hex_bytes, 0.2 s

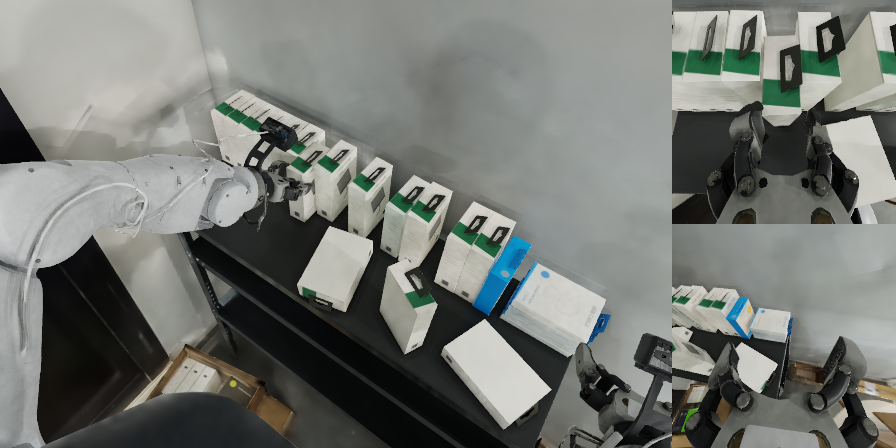R 380 564 215, 43 29 86, 89 1 -45, 120. L -86 682 655, 49 57 67, 81 -1 -58, 53. Camera 812, 0 78 62, 100 0 0

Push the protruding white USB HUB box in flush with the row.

8008008008008008000006F98377DE7997F884B8EE
